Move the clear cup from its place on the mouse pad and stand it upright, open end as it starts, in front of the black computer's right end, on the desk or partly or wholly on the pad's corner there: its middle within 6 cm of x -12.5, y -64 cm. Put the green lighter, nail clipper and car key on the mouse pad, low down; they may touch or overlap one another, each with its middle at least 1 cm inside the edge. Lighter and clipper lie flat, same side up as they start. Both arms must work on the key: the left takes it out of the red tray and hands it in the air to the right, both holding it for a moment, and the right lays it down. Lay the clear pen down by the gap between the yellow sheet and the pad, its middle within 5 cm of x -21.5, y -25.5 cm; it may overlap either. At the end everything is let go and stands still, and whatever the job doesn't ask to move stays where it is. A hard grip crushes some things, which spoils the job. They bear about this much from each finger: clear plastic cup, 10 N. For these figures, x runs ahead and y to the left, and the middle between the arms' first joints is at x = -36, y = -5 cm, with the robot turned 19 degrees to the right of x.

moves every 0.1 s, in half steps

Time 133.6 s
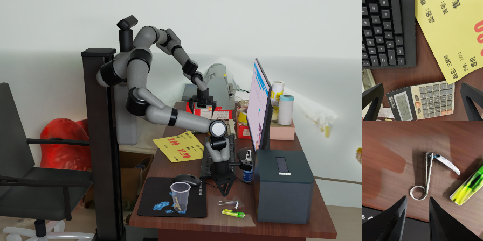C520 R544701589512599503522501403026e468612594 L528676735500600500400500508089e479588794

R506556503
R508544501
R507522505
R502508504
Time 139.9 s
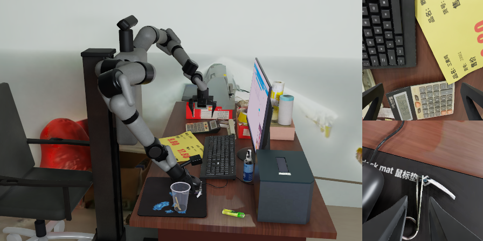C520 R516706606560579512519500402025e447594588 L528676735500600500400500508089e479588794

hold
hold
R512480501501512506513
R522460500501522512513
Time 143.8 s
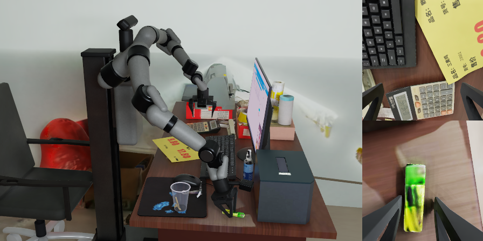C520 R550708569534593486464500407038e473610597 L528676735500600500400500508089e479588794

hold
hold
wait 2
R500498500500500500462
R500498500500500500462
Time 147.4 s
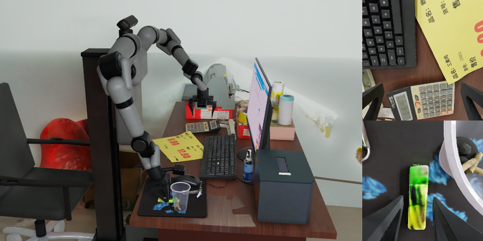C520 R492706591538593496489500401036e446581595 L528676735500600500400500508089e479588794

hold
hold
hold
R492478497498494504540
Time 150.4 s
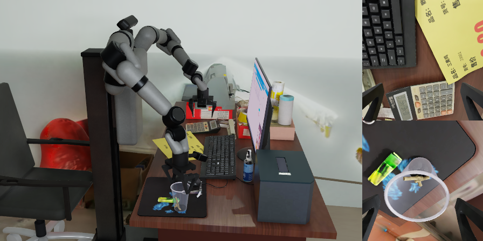C520 R503688577499600500563501422089e449573598 L528676735500600500400500508089e479588794

R504522504
R504508504
R506500503
R506500503
R506500503
R506500503
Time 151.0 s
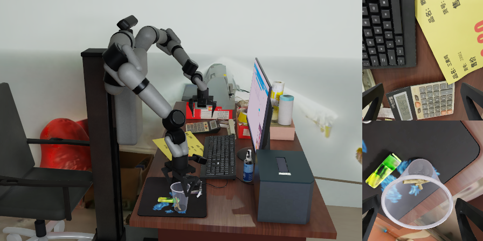C520 R503690577499600501563501422089e450574598 L528676735500600500400500508089e479588794

R506500503
R504500504
hold
hold
hold
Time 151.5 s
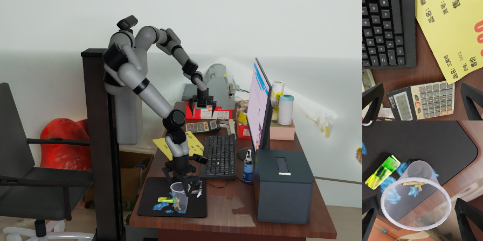C520 R504690578499600501563501422089e450574598 L528676735500600500400500508089e479588794

R500500500500500500479
R500500500500500500479
R500500500500500500488
hold
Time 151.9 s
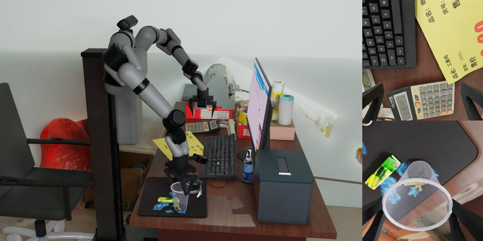C520 R504690578499600501563501422069e450574598 L528676735500600500400500508089e479588794

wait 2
R508484499500492500500
R516468497500486500500
R549456490500468500500
R579458483500456500500
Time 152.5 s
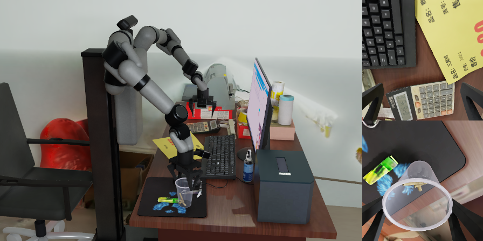C520 R510684577500600501574501432069e452573598 L528676735500600500400500508089e479588794

R606476474498446500500
R618492473498440500500
R600524477500440502500
R579546481501446506500
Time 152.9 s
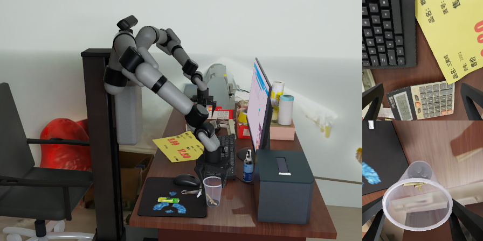C520 R534682571503600501595497468069e465579600 L528676735500600500400500508089e479588794

R545556484499460508500
R521554492499470506500
R504532498500484504500
R497514494
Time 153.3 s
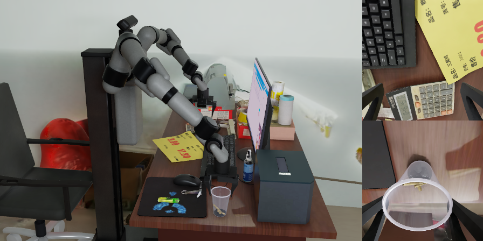C520 R539690571500600501599500485070e474587601 L528676735500600500400500508089e479588794

R497502494
R495498492
R495500494
R493500495
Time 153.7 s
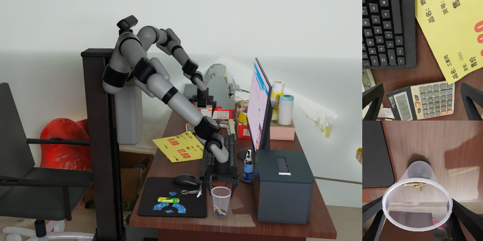C520 R539690570500600501599500485070e474587602 L528676735500600500400500508089e479588794

R495500494
R498500496
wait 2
R498500498500500500520
R500498498500500500520
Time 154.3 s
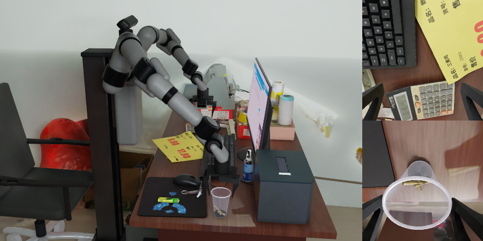C520 R539690570500600501599500485076e474587602 L528676735500600500400500508089e479588794

R500498500500500500513
hold
hold
hold
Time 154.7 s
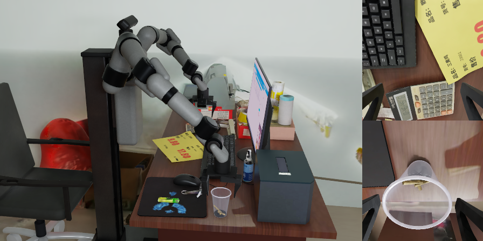C520 R539690570500600501599500485089e474587601 L528676735500600500400500508089e479588794

R498482504 L522506516500500500460
R497464508 L541512530500500500460
R490440519 L572522560500498500460
R483430530 L585530573500500502460
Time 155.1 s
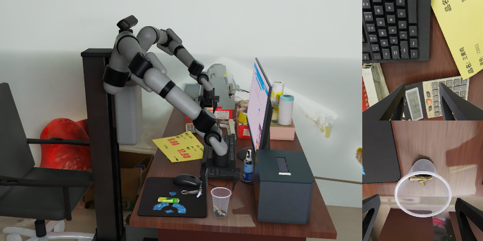C520 R537683572499600500599501486089e470582601 L539678743501600500400501508032e480589794

R481438530 L597534592498500504461
R486450521 L595534594495502507476
R491474511 L597530592484504518500
R496492504 L594532590472506527500
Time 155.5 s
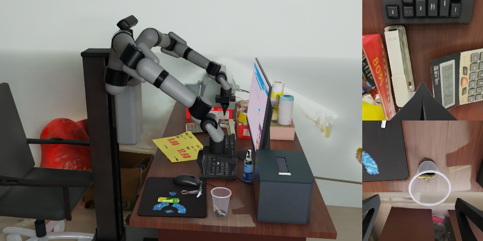C520 R536674576501600500599499486089e464575601 L560683763494600493401495511000e485595792

L590532560470506527500
R496502502 L577540531472506525500
R496502502 L562544494483508516500
R496502502 L553542481493504507500
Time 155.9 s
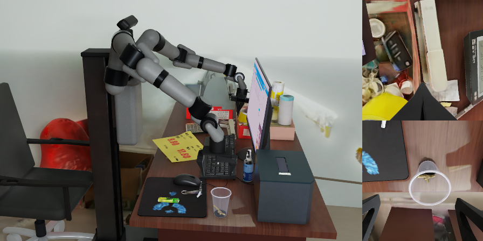C520 R535674576501600500599499486089e464575601 L577688772483596479402485513000e498609782

L526524480496504504500e540516450
L509508483e518498476
L501498492
L506490499
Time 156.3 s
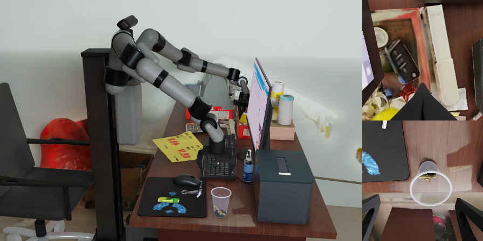C520 R535674576501600500599499485089e464575601 L578692769480596479403483515000e503611777

L504492500
L502496500
L502496502
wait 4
L504504498497494488500
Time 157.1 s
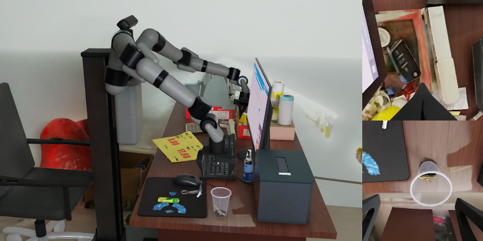C520 R535674576501600500599500485089e464575601 L579691769482596477402485515000e502611778

L506508497496490478500
L506518499495484468500
L504534502493480465500
L496540502493482468500
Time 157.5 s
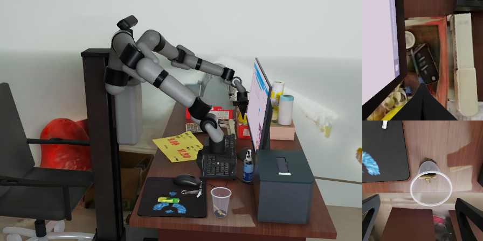C520 R535674576500600500599500485089e464575601 L583692767508595471401510505000e495609785

L494536503496484474500
L494524499499492488500
L492514499
L494508499
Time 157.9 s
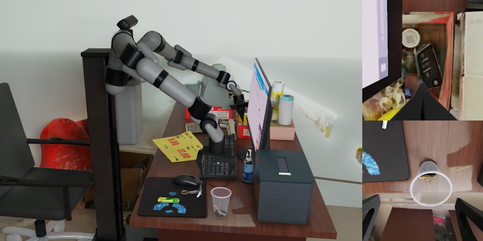C520 R535674576500600500599500485089e464575601 L583694767518594471402519500000e492610788

L494508499
L496508498
L494508499
L496506498
L496506498
L496504500
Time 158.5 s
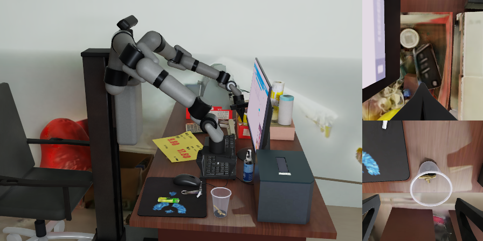C520 R535674576500600500599500485089e464575601 L582695767518594471402519500000e492610788

L498504500
hold
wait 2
L502504500
L502508498
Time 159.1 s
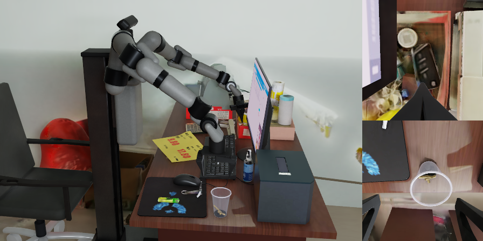C520 R535674576500600500599500485089e464575601 L582696767517594471402518500000e492610788

L502510498
L502510498
L502508496
L504508496
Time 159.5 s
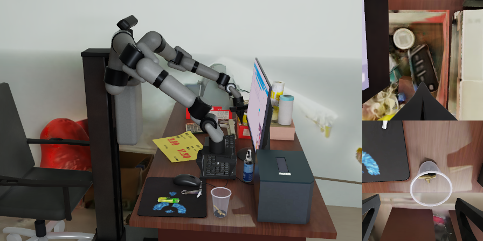C520 R535674576500600500599500485089e464575601 L582698767517594471402517500000e492611787

L506508495
L506506497
L506506497
L508506497
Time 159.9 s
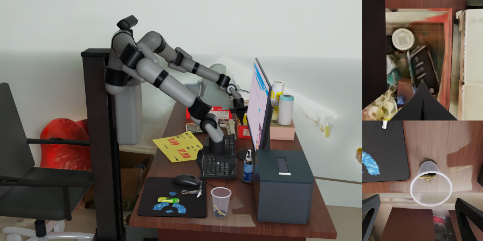C520 R535674576500600500599500485089e464575601 L582699767516594472401517500000e493612787

L506508497
L504508496
L504508498
L502510500
